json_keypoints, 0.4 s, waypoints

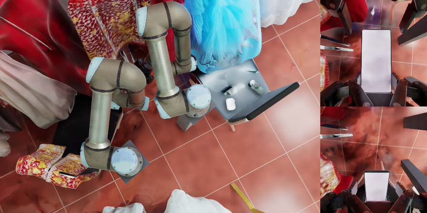R 346 -135 636, 6 41 -91, -99 14 0, 87. L 357 -41 604, -2 -13 -99, -99 14 0, 69. Camera -143 136 2888, 12 -11 -99, -66 -76 0
{"right": {"points": [339.1, -183.7, 745.0, 398.9, -142.4, 635.5, 292.5, -127.2, 635.8]}, "left": {"points": [359.8, -25.2, 722.9, 312.9, -34.9, 604.2, 400.8, -47.7, 603.8]}}

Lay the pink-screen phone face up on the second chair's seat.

{"right": {"points": [339.0, -169.0, 713.2, 398.7, -127.3, 603.6, 292.2, -112.3, 604.2]}, "left": {"points": [359.9, -25.1, 723.0, 332.8, -37.7, 604.2, 381.0, -44.7, 604.0]}}
